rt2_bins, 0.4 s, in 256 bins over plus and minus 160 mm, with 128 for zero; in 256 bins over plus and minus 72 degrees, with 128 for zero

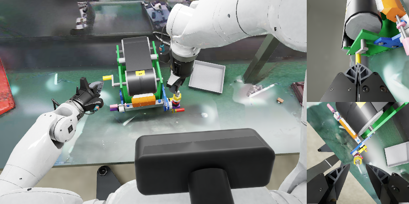R 422 -66 258, -5 2 -100, 81 -58 -5, 44. L 512 228 176, 85 -42 -33, -37 -4 -93, 0. Camera 11 48 872, 50 -3 -87, -5 -100 0

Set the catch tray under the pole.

0 124 111 145 128 128 128 130 128 128 128 128 128 128 255
